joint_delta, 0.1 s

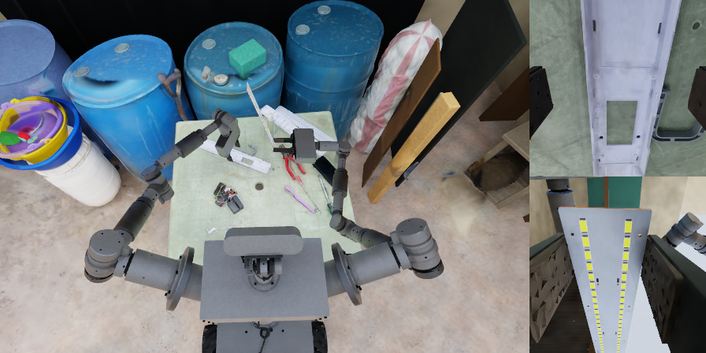R joints 138 -118 -29 -53 59 105 79, 535 -67 255, 0 100 8, -100 0 -1, 38. L joints 19 98 -47 -34 -61 76 -107, 631 130 54, 2 -13 -99, 92 -40 7, 78. Camera -173 1 1326, 46 -1 -89, -3 -100 0

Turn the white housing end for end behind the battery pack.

R500500500500500500500493 L486504533528524499511501
